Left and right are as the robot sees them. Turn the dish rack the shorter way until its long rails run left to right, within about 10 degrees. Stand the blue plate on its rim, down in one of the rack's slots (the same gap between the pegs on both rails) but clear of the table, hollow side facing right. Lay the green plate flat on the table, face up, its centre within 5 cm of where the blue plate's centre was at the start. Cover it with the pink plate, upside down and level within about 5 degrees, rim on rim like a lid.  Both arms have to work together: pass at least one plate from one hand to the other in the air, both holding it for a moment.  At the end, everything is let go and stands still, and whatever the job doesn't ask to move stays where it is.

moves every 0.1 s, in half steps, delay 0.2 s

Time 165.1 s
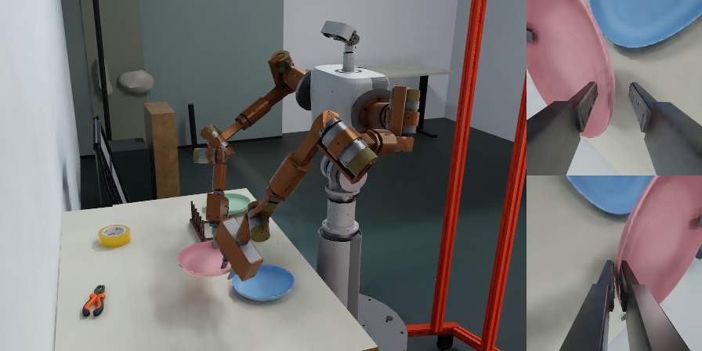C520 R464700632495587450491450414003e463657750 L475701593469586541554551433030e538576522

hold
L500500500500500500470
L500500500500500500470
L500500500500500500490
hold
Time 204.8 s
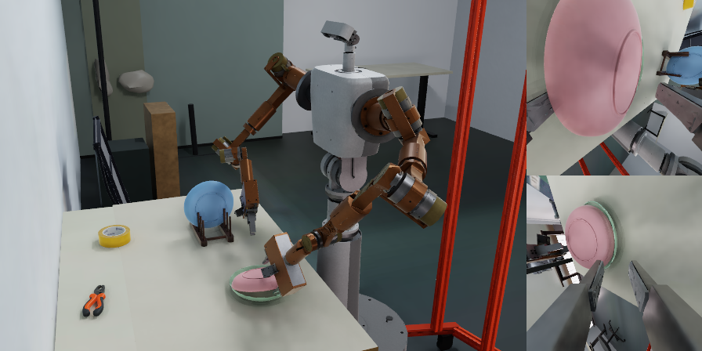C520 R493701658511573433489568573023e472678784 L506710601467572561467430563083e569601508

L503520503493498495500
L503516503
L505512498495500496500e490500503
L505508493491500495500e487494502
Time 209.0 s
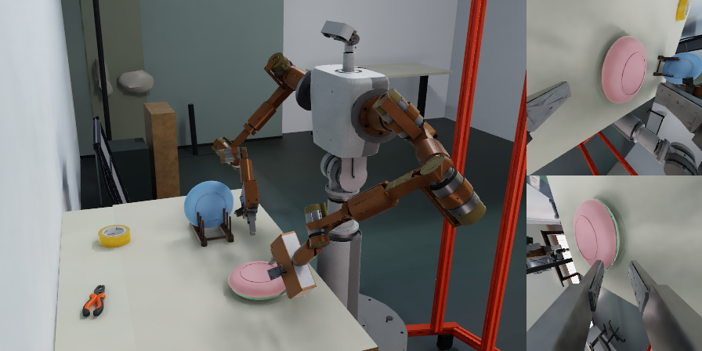C520 R493701658511573433489568573023e472678784 L511700583467571562466430563083e591595504

hold
hold
hold
hold
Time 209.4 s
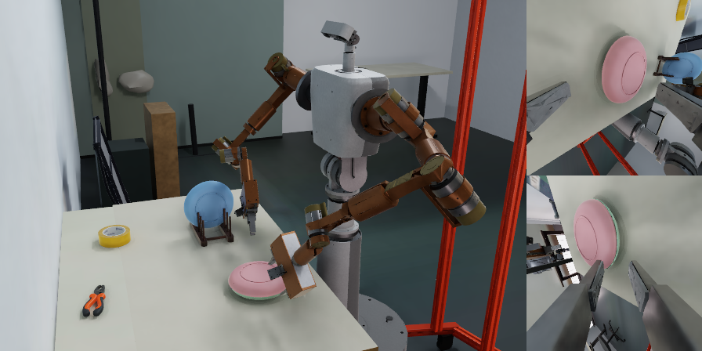C520 R493701658511573433489568573023e472678784 L511700583467571562466430563083e591595504

hold
hold
hold
hold
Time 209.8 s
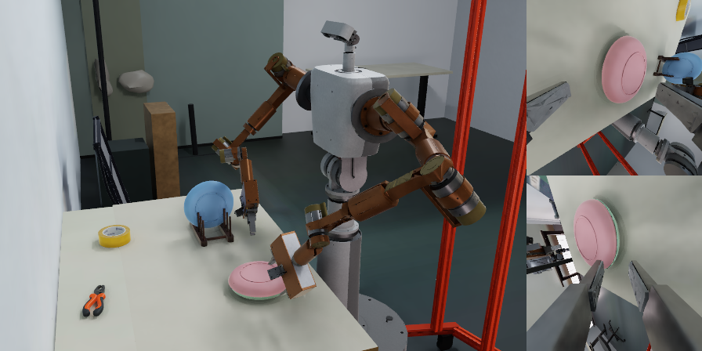C520 R493701658511573433489568573023e472678784 L511700583467571562466430563083e591595504

done
